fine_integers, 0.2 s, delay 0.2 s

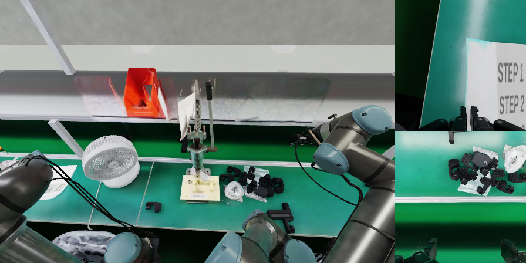R 375 -387 425, 49 1 -87, 0 100 1, 88. L 219 974 78, 0 0 -100, 99 14 0, 9. Camera -102 28 963, 70 5 -71, 5 -100 -2
37496,-38722,42485,56,26296,158,8759,21889,97407,7791,20547,23753,-46,868

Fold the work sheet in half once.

37496,-38723,42487,56,26296,158,8760,24355,97778,15015,20568,23759,-17,24
